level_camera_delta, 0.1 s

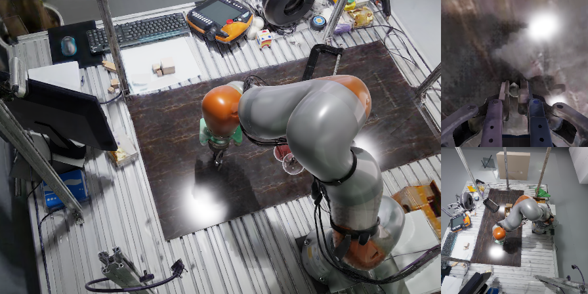R 81 1334 616, 0 100 0, -3 0 100, 13. Camera 1349, 6 89 44, 100 -7 0

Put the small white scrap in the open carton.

R501489501500500500487
